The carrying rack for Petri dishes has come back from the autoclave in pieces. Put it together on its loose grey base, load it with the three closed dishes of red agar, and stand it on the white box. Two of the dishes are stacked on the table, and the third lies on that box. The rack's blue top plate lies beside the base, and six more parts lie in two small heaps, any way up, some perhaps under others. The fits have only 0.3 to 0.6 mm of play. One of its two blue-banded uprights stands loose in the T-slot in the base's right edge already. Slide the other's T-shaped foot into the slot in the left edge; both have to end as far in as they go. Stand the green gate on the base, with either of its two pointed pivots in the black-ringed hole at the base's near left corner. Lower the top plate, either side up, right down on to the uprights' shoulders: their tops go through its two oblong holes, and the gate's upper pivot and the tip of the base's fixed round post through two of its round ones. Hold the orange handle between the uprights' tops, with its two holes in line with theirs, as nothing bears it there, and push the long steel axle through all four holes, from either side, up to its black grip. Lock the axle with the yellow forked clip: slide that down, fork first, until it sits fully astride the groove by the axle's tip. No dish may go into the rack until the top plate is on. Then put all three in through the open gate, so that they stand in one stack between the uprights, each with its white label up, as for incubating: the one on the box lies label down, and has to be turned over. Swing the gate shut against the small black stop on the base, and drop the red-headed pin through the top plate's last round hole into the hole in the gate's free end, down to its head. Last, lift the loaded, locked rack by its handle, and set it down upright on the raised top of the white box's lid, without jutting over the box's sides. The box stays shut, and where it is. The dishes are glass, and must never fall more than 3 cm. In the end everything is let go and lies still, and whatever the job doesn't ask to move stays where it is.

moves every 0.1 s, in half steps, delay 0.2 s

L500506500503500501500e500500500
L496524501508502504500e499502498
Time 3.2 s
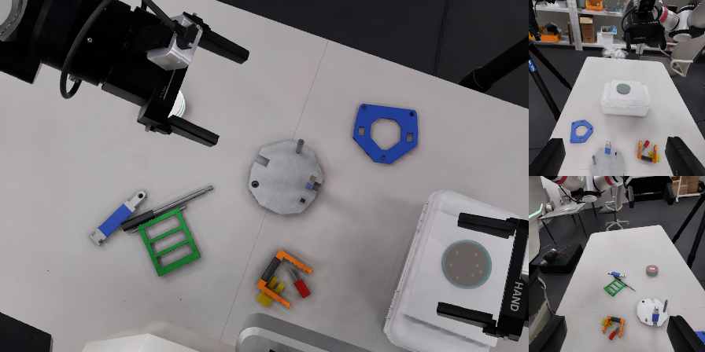C581 R547669251409534525531514594089e592664174 L489662294588536468469492405088e391650267

L492552501516504509500e498502494
L487576498524506515500e495504491
L482594496529510517500e494504489
L473612495535516521500e493506487
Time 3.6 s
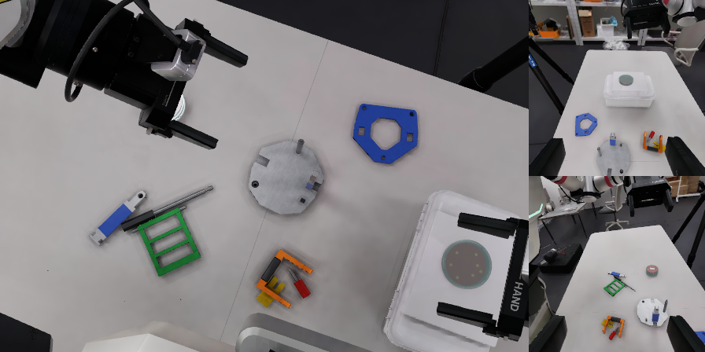C581 R547669251409534525531514594089e592664174 L487672294584545471467502406088e391651266

L461626491541522526500e493506486
L452630485544528527500e490506482
L441634478544534527500e489506481
L431634473544542529500e488506479
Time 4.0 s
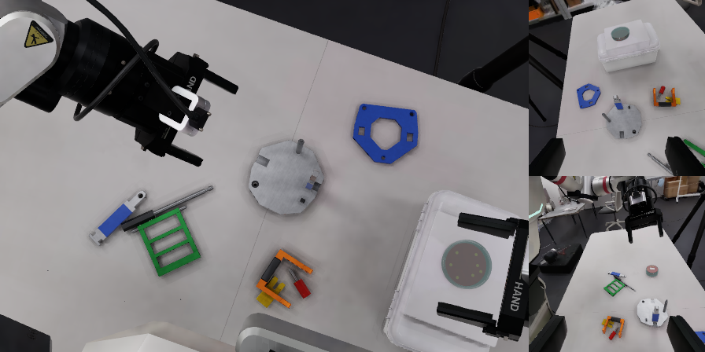C581 R547669251409534525531514594089e592664174 L480697292570567476450522416088e389652263

L423630468545550531500e488506479
L419622463544556529500e488506477
L415612458540562528500e488504477
L414602456535566528500e488504477
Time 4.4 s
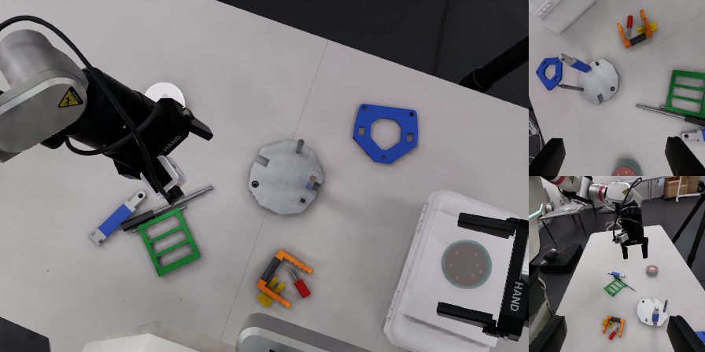C581 R547669251409534525531514594089e592664174 L464725287546587483419533451088e387654259

L419588457532568525500e489504476
L420576454527570522500e488502477
L426566454523570522500e488500479
L433554456519566519500e491500480
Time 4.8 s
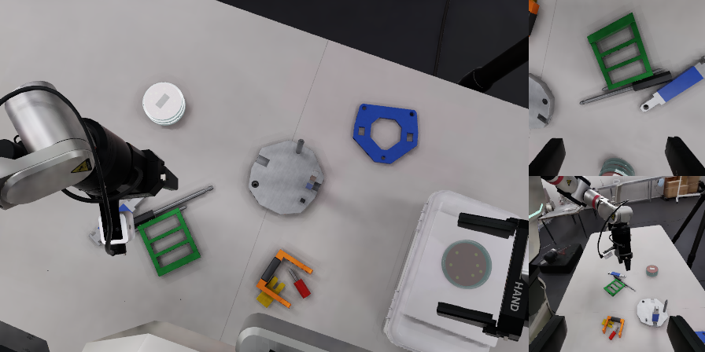C581 R547669251409534525531514594089e592664174 L447744279521597490403521507088e385655254

L445544458516562516500e491500480
L452536462514556514500e491500482
L463526467508550512500e493500486
L471518472505540509500e493498487
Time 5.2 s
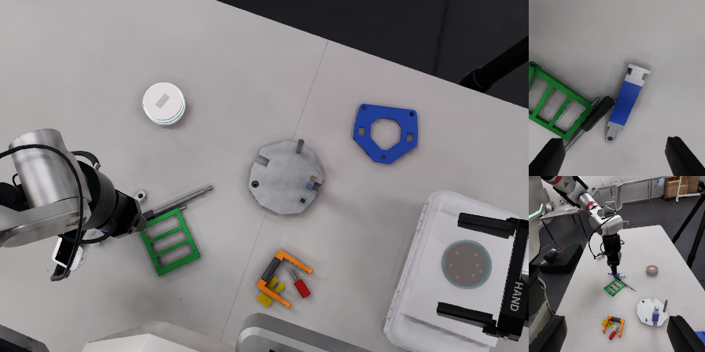C581 R547669251409534525531514594089e592664174 L435754271505600497415506553088e383655250

L478514480504528505500e495498491
L487508488501516504500e496498495
L492502494501506502500e499498498
hold
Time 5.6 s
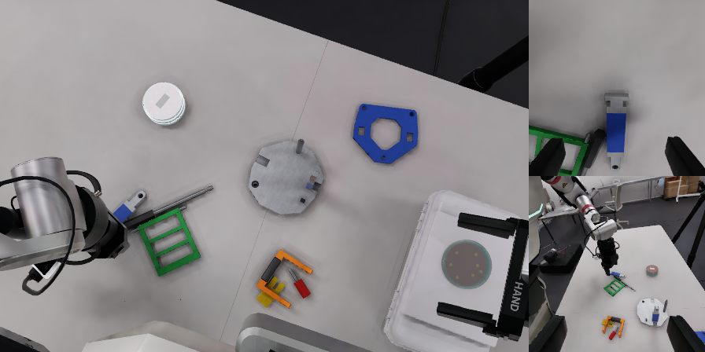C581 R547669251409534525531514594089e592664174 L430757267500600500429500570088e382655248

hold
hold
hold
L500504500500500500460
L500508500500500500460
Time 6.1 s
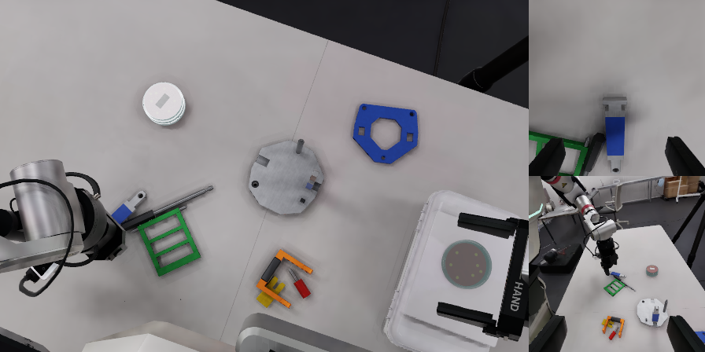C581 R547669251409534525531514594089e592664174 L430757267500600500429500571088e382655248

L502510499500500500462
L504508499500500500481
L503508501500500500493
L503508501
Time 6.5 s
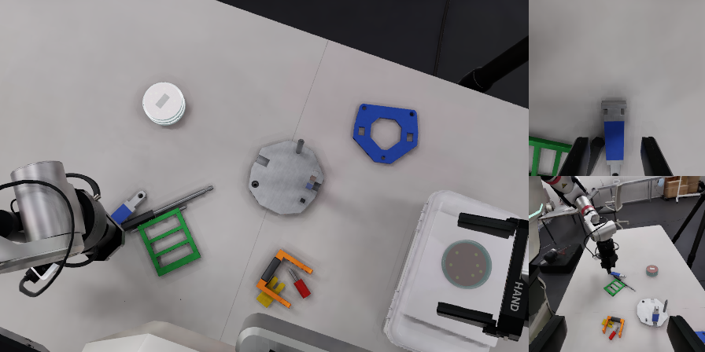C581 R547669251409534525531514594089e592664174 L430758266500600500429500571038e383656248

L503508501
L504510499
L503510501
L504508501
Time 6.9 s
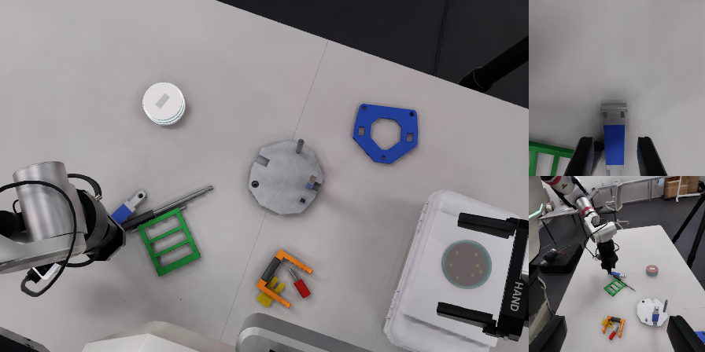C581 R547669251409534525531514594089e592664174 L430760266499600500429500571037e383657248

L503506501
L504506499
L502508499
L503510501
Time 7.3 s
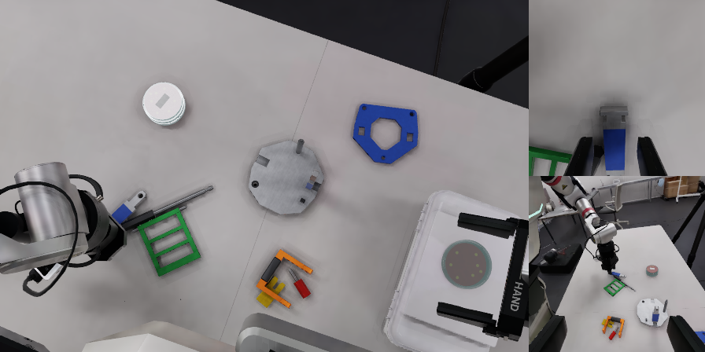C581 R547669251409534525531514594089e592664174 L430761266499600500429500571037e384658247

L503510501
L504508501
L504508499
L503508501
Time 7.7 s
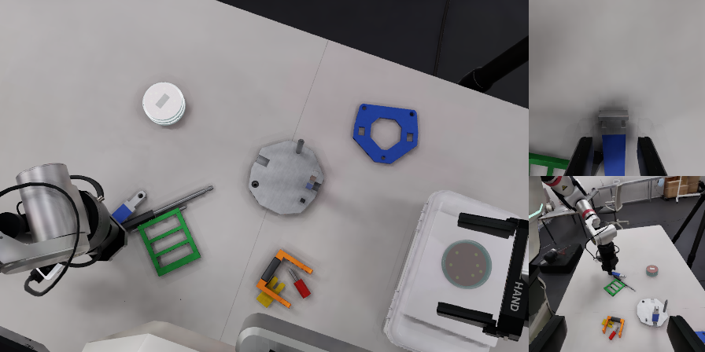C581 R547669251409534525531514594089e592664174 L430763266499600500429500571037e384659247

L503510501
L503510501
L504508499
L504508501
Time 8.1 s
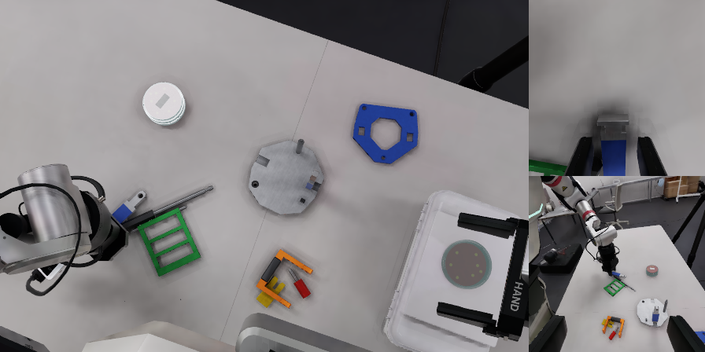C581 R547669251409534525531514594089e592664174 L429765266499600500429500571037e385660247

L504508501
L503504501
hold
hold
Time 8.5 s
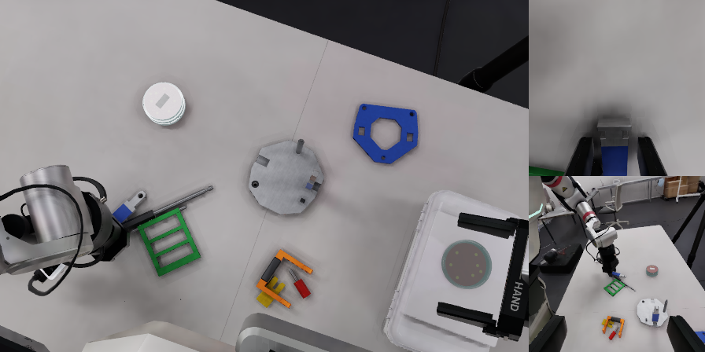C581 R547669251409534525531514594089e592664174 L430766266499600500429500571037e386660247

hold
L503502501500502500463
L502502499498502501463
L502500499497500499478
L500500500500500500480
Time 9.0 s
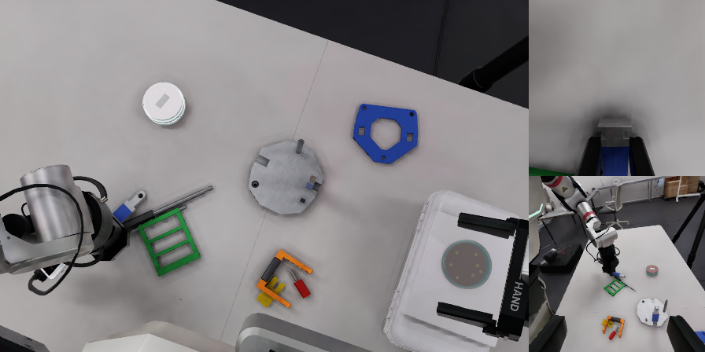C581 R547669251409534525531514594089e592664174 L430766267499600500430500571021e386661247

L500500500500500500480
L499500498500500500480
hold
hold
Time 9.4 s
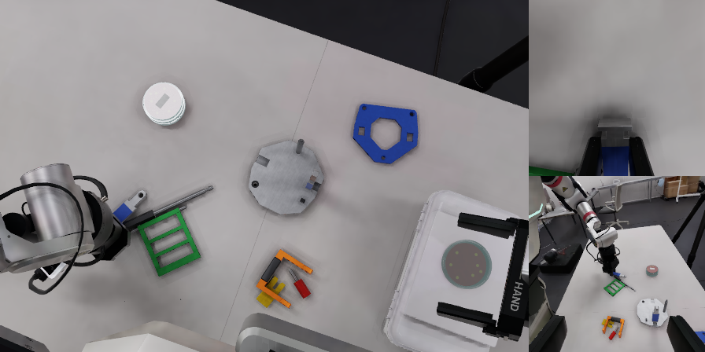C581 R547669251409534525531514594089e592664174 L430766267500600499430500571021e386660247

L500490500
L500480500
L497456503
L497436503
L497458503
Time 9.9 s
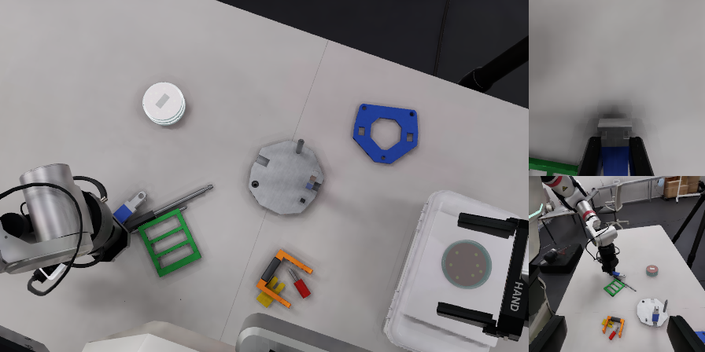C581 R547669251409534525531514594089e592664174 L430761266500600499430501571021e384658247

L497488503
L496498501
L497498503
hold
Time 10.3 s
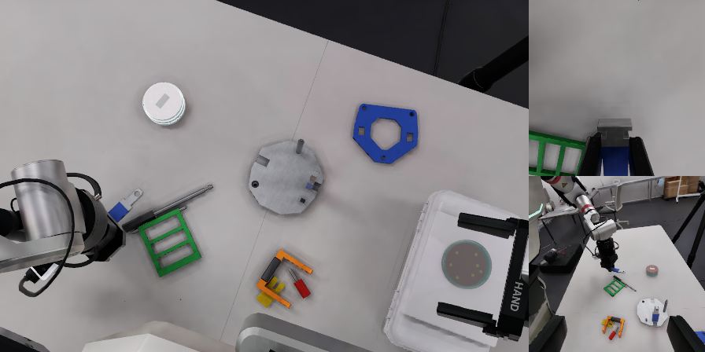C581 R547669251409534525531514594089e592664174 L430756266500600499430500571022e382654248

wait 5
L497504499500504500490e499498504
L489514498499516498490e500490513
L472524499499532496490e498480524
L450530503499540498490e499470532
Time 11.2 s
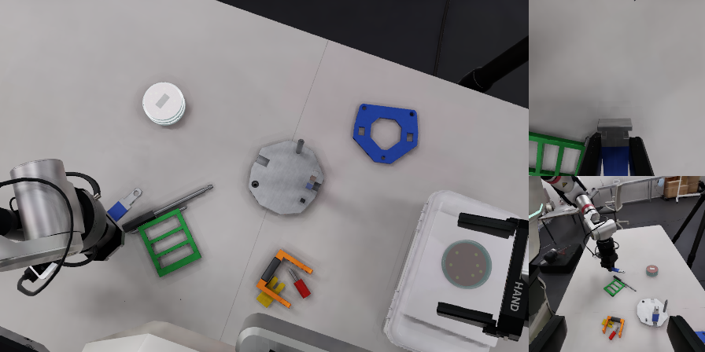C581 R547669251409534525531514594089e592664174 L429757266501600499434501575022e382653250

L433530509500544500490e498466537
L421522515503544501490e499462534
L418514521504538501490e497462529
L426506520503528503490e499470522
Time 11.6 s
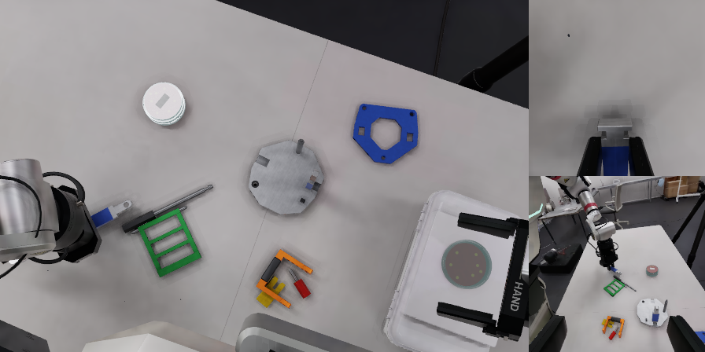C581 R547669251409534525531514594089e592664174 L417763268502600499460502592021e382647256

L452502515503516503490e498482513
L481500507503506501490e499492504
hold
hold
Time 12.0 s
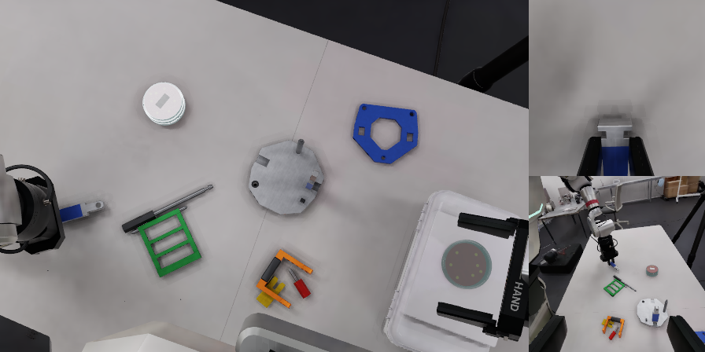C581 R547669251409534525531514594089e592664174 L407764271501600501473499596021e381643259

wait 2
L500504500
L500506500
L502510499
L504510499
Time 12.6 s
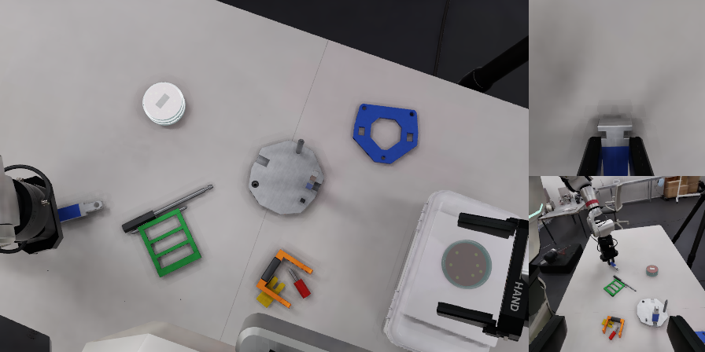C581 R547669251409534525531514594089e592664174 L407764271501600501473499596021e382643259

L503510497
L501510497
L501510497
L501506497
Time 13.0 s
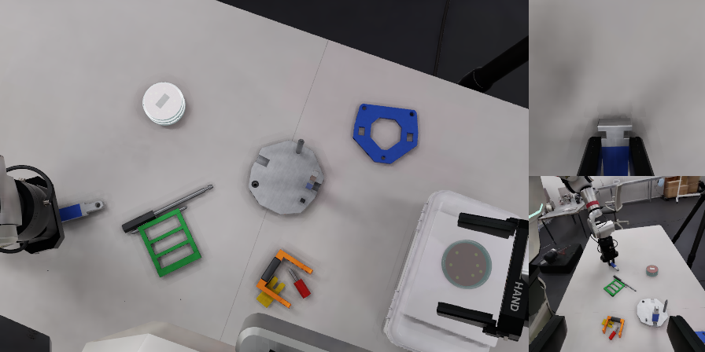C581 R547669251409534525531514594089e592664174 L407766271501600502473499596022e382644259

L500500500
hold
L500498500
hold
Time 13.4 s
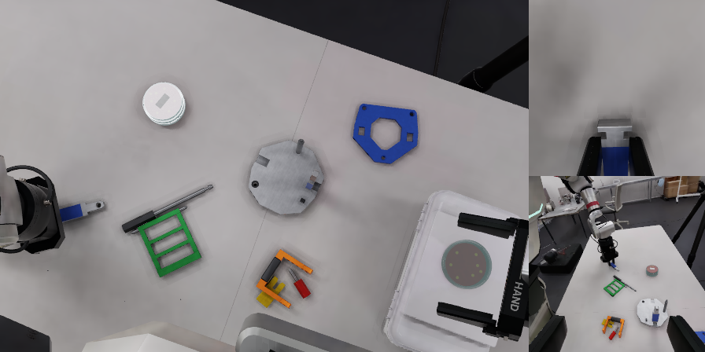C581 R547669251409534525531514594089e592664174 L407766271501600501473499596022e382644259

hold
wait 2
L500500500500500500517
L500500500500500500517
L500500500500500500514
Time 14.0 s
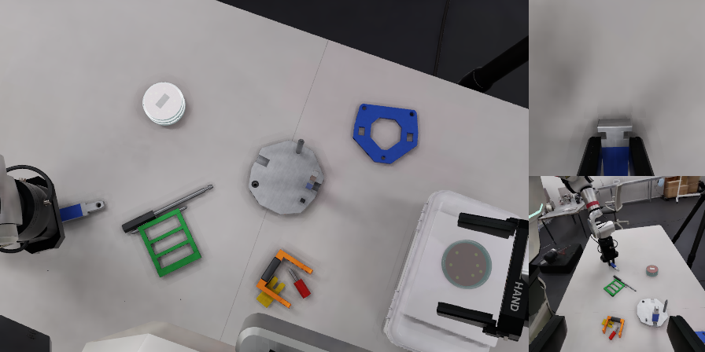C581 R547669251409534525531514594089e592664174 L407766271501600501473499596023e382644259

hold
hold
hold
hold
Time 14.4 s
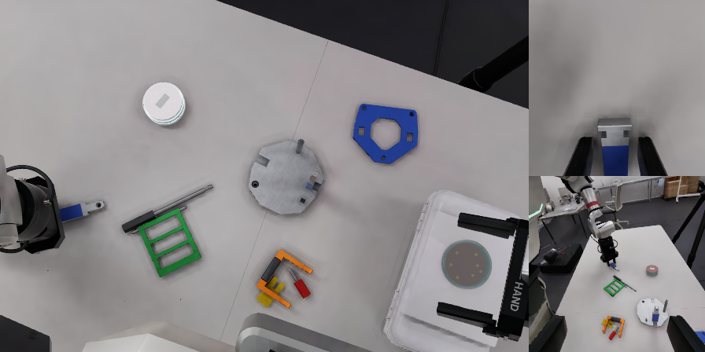C581 R547669251409534525531514594089e592664174 L407766271501600501473499596037e381642260

L499472498
L499444498
L496434501
L498434501
L498460501
L498488501
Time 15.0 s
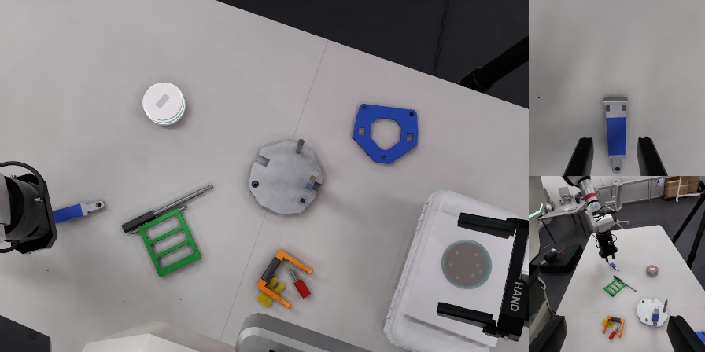C581 R547669251409534525531514594089e592664174 L407753271501600501474499596037e379635260

hold
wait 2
L500506500499498503500e503508503
L504518501494494508500e513524512
L513532502489492517500e528544526
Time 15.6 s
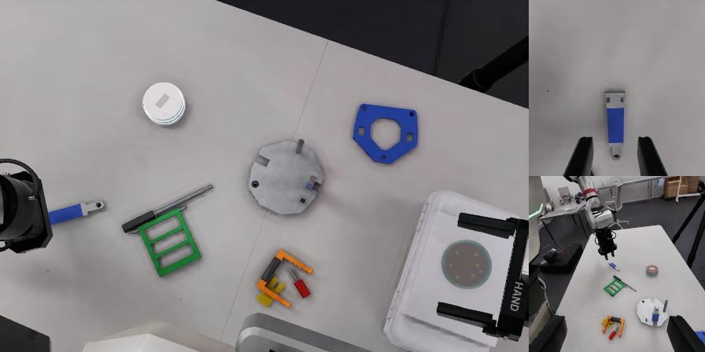C581 R547669251409534525531514594089e592664174 L406752271500600501473499596037e380633261

L523538505485492522500e546556541
L532534508482494528500e563558552
L538520512481500530500e578552557
L538504518482504532500e585540559
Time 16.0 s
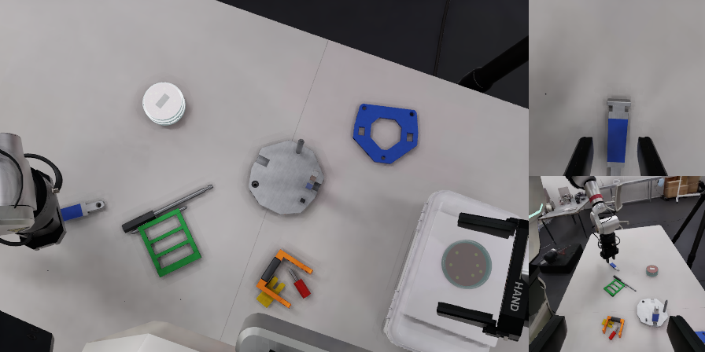C581 R547669251409534525531514594089e592664174 L409758271483598489466504594037e388641268

L534492524486508533500e583526553
L528486526492508524500e570516543
L519488519496506514500e545506524
L507494508498502507500e519502510
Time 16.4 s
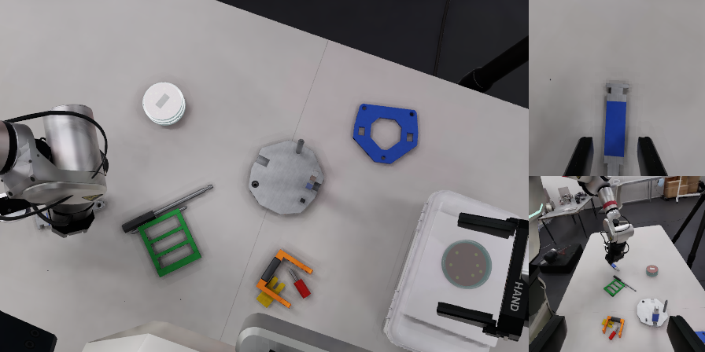C581 R547669251409534525531514594089e592664174 L416757275462590480468507594037e402648277

hold
hold
hold
hold
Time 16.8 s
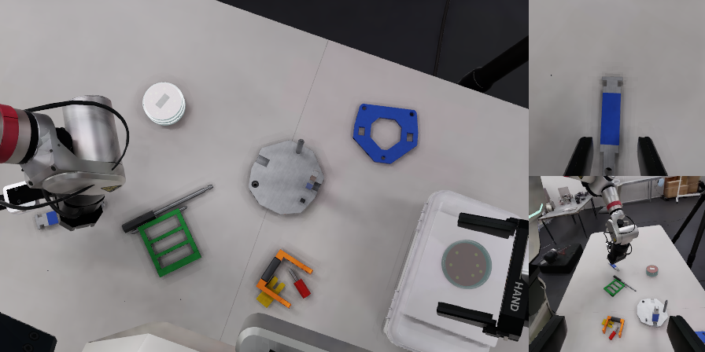C581 R547669251409534525531514594089e592664174 L416756276459589479468507594037e406648280

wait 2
L499504498499502503500e507506502
L500512494496502512500e529520505
L504516488493502524500e558536507
L511516490492504531500e583546507
L517510494493506534500e596548502
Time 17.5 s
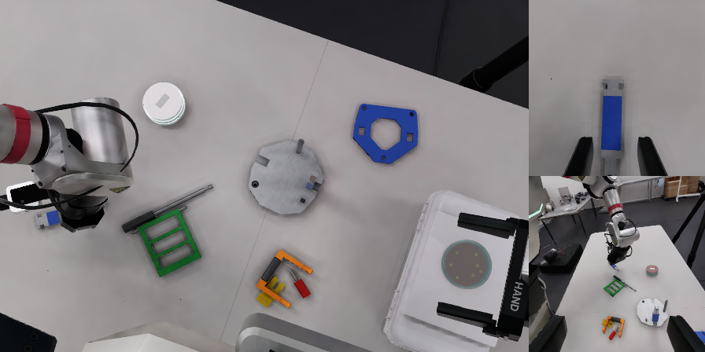C581 R547669251409534525531514594089e592664174 L416758275450584477469507595037e413652280

L526502501496508536500e602542496
L532494506501508532500e598534491
L533488509502508525500e579522489
L522490507502506516500e548514491
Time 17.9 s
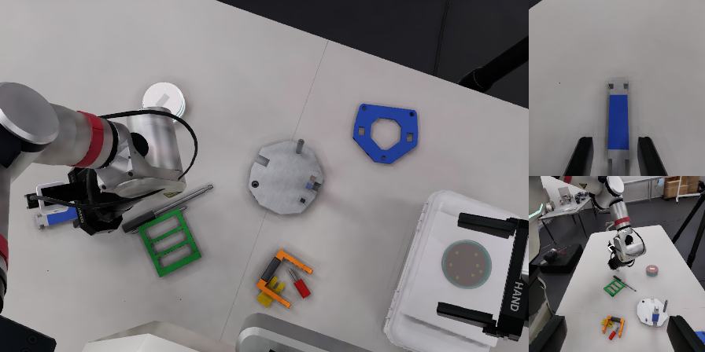C581 R547669251409534525531514594089e592664174 L420759274430568478472502596037e430660280

L510496503502502506500e520506495
hold
hold
hold
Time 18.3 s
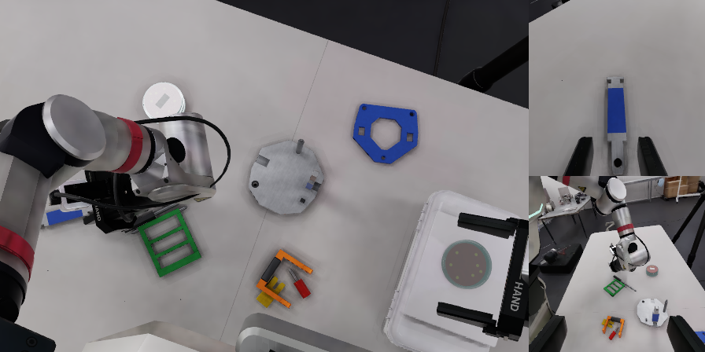C581 R547669251409534525531514594089e592664174 L423757275425563480474500597037e438663279

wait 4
L498504501
L496506499
L495508498497500499500
L497508497
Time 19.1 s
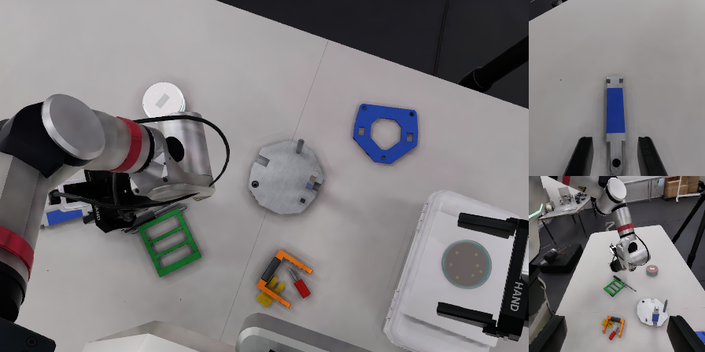C581 R547669251409534525531514594089e592664174 L423758276425563480474499596037e438663279

L497508497
L497508497499500498500
L497508497e487508494
L495506498499498498500e487508492
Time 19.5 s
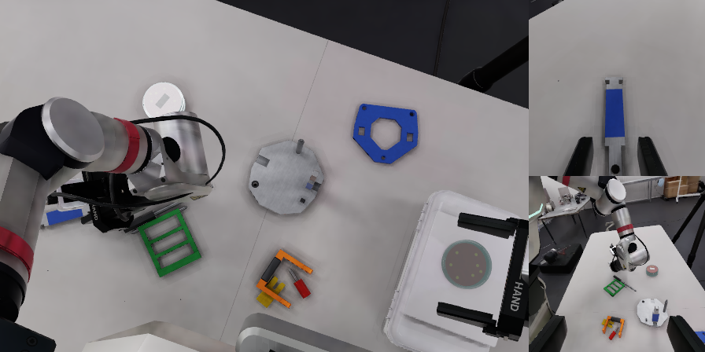C581 R547669251409534525531514594089e592664174 L422759275426564479474500596037e437663278

L494506496
L494506500
L496506499
L495506498
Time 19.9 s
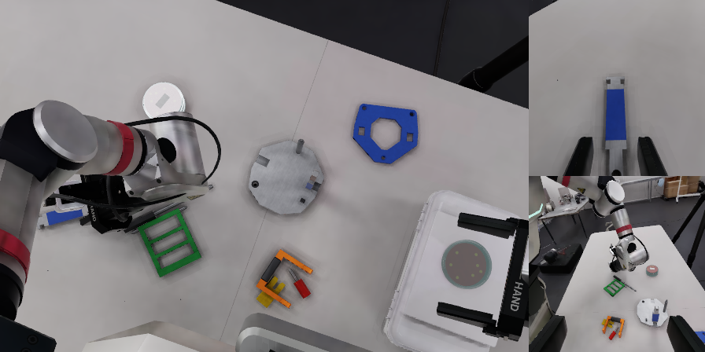C581 R547669251409534525531514594089e592664174 L421761275426564479473501596037e436664277

L496506495
L494506496
L495506498
L495508498
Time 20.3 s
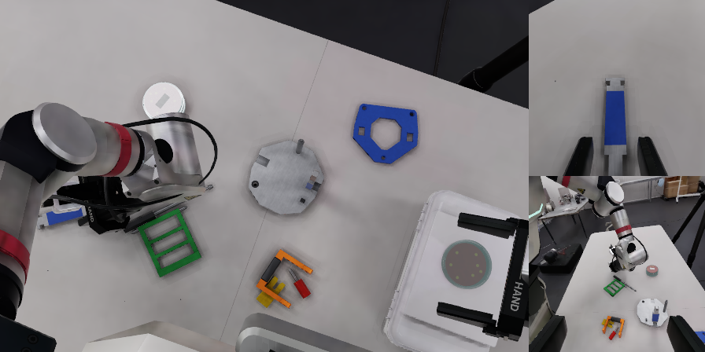C581 R547669251409534525531514594089e592664174 L420761275426564478472501596037e436665277

L495508498
L494506496
L494506496
L494506496
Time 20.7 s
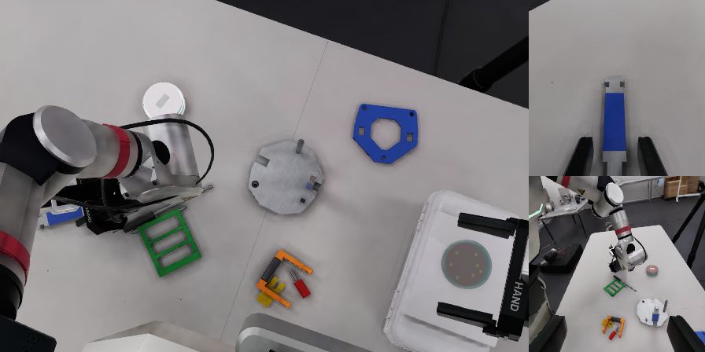C581 R547669251409534525531514594089e592664174 L418763275426564478472501596037e435666276

L495506498
L495506498
L497504497
L499502498
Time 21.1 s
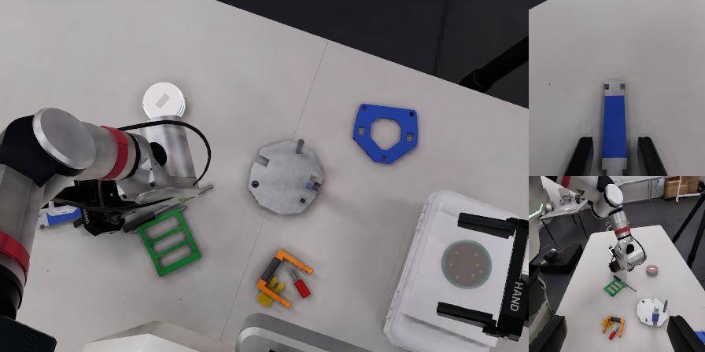C581 R547669251409534525531514594089e592664174 L417764274426564478472500596037e435666276

L501502497
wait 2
L501502497499502498463
L500502500499500498463
L498500501500500500477
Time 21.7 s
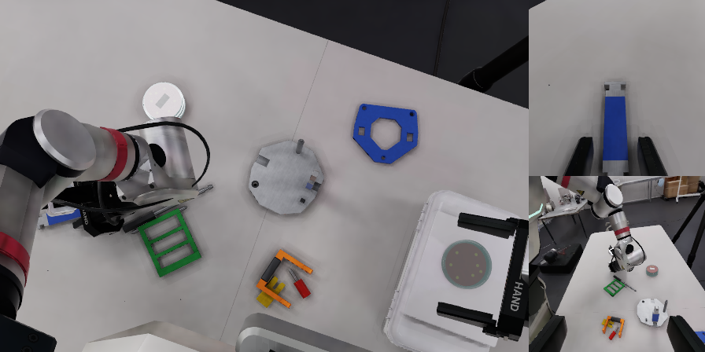C581 R547669251409534525531514594089e592664174 L417764274427565479473501596023e435666276

L498500501500500500479
L500500500500500500479
L500500500500500500479
hold
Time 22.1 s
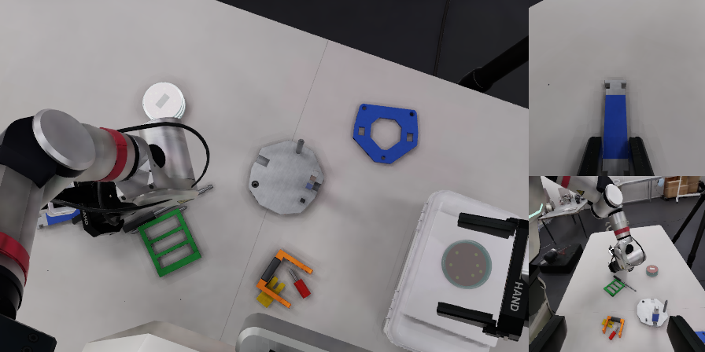C581 R547669251409534525531514594089e592664174 L417764274427564479473501596022e434665277

hold
L500490500
L500480500
L499440504
L499404504
L500392506
L503392503
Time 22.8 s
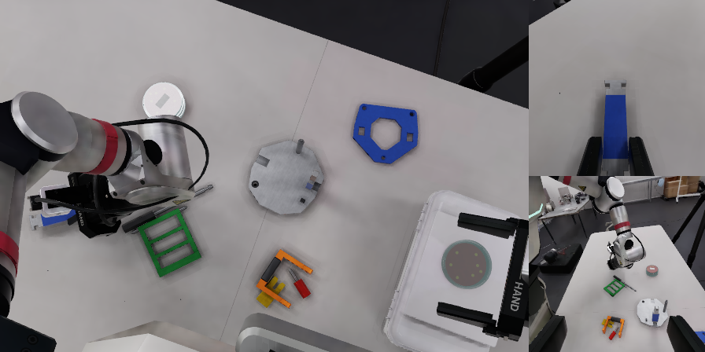C581 R547669251409534525531514594089e592664174 L417752274426564479473501596022e429658281

L501438504
L501484504
hold
hold
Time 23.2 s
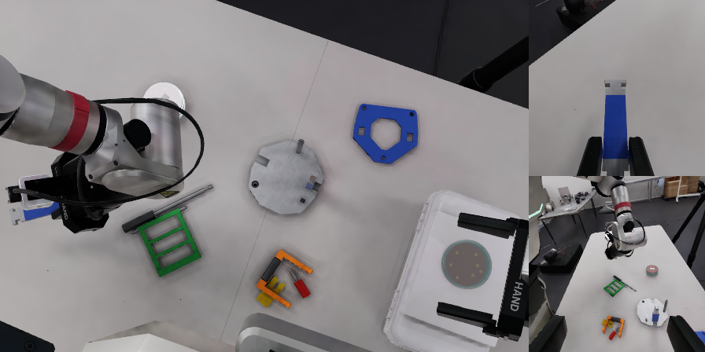C581 R547669251409534525531514594089e592664174 L417739274426564479473501596022e423648287

L504500499e500500500
L508502493499496498490e500500500
L517508483498490494490e500502500
L527512474497484491490e500502500
L535514466496480489490e499504498
L545514461495474487490e499504498
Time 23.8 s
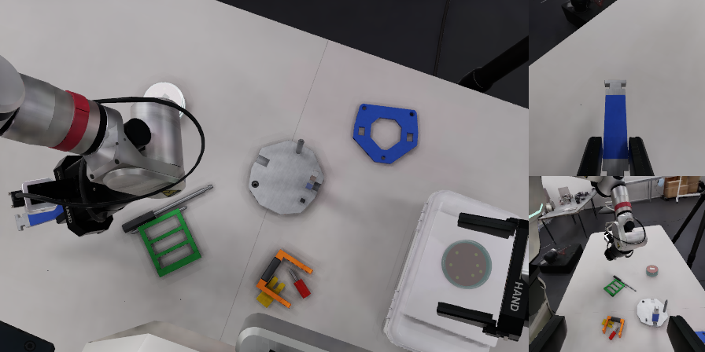C581 R547669251409534525531514594089e592664174 L420740271431567473467503594022e423648286

L557516457495470485490e501504497
L567514455494466483490e501506497
L578512451493460481490e499506496
L591508451493454481490e499506496
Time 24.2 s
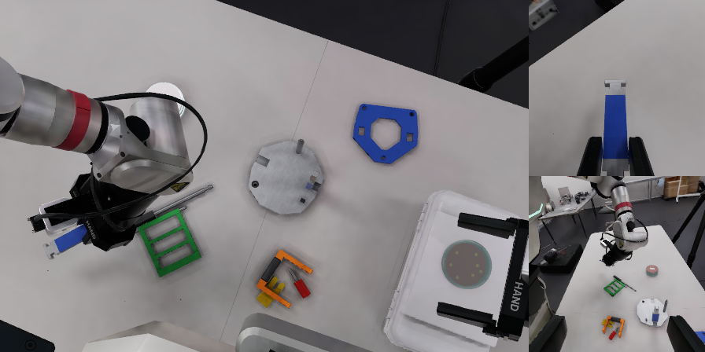C581 R547669251409534525531514594089e592664174 L431743262446572457448512584022e423649286

L600504454493450479490e499508496
L613498460491446480490e499508496
L622490467489442481490e501508496
L632484478489438481490e501508496
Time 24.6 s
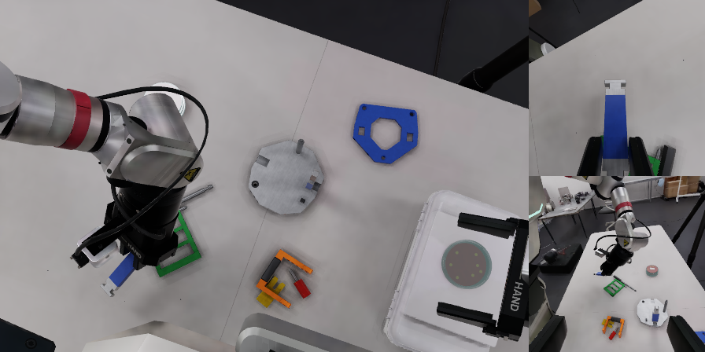C581 R547669251409534525531514594089e592664174 L452744252477575438423525558022e422650285

L637476492488434483490e498510494
L642468507486430484490e498510494
L645460525482426485490e498510494
L639454544480424486490e498510494
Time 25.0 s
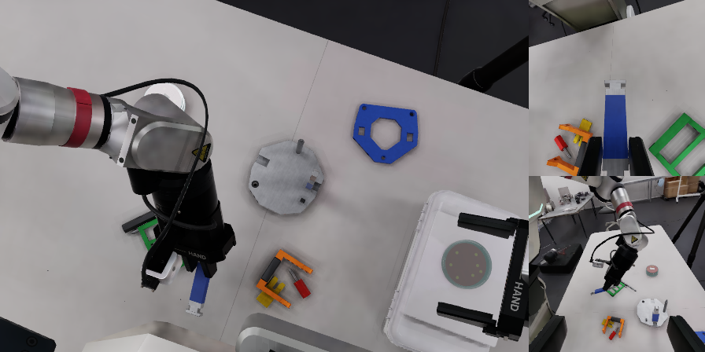C581 R547669251409534525531514594089e592664174 L481739249521569430409540512022e422652284

L633452565479420488490e497510492
L621450584473418490490e497510492
L608448602471418491490e497510492
L592452616468418494490e497510492
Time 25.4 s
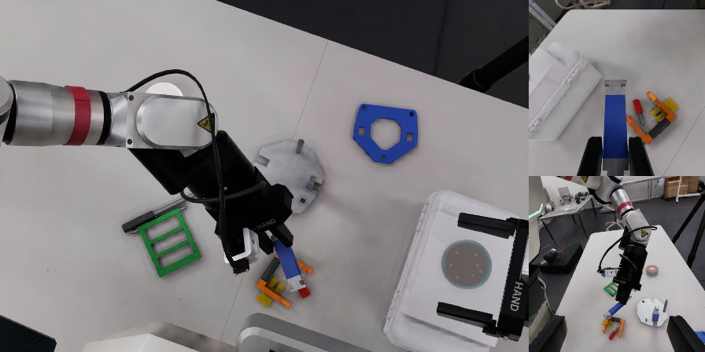C581 R547669251409534525531514594089e592664174 L510729263565554446424544453022e421654283

L573456627464416496490e497510492
L551464637461416497490e495510493
L527474641458416496490e495510493
L506484642454416497490e497510492
